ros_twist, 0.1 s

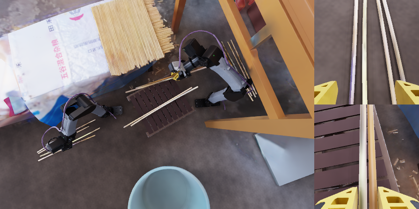R 135 -96 328, -22 68 -70, 97 24 -7, 16. L -215 707 97, -23 66 -71, 94 34 2, 55. Camera -114 26 1028, 13 -1 -99, -9 -100 0

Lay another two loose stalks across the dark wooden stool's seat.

right_twist: {linear: {x: -0.201, y: 0.174, z: 0.012}, angular: {x: -0.21, y: -0.02, z: 0.38}}
right_gripper: {position: 0.000}
left_twist: {linear: {x: -0.038, y: 0.018, z: -0.066}, angular: {x: -0.01, y: 0.01, z: 0.08}}
left_gripper: {position: 0.055}
